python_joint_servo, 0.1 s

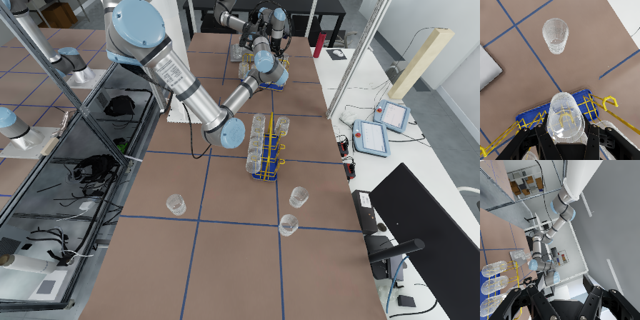R joints 50 -42 88 20 126 -26, 442 7 552, -11 99 5, 34 -1 94, 88. L joints -60 -115 -93 -91 -128 -95, 596 412 165, 0 0 -100, 81 -59 0, 71. Camera 403 -1122 1004, -2 57 -82, 100 5 1
right.servo_j([0.874, -0.742, 1.534, 0.345, 2.193, -0.462])
right.gripper.move(0.088)
left.servo_j([-1.052, -2.008, -1.621, -1.581, -2.242, -1.665])
left.gripper.move(0.071)

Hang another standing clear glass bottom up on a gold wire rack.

right.servo_j([0.834, -0.757, 1.565, 0.267, 2.155, -0.483])
left.servo_j([-1.046, -2.007, -1.614, -1.592, -2.239, -1.669])
left.gripper.move(0.041)
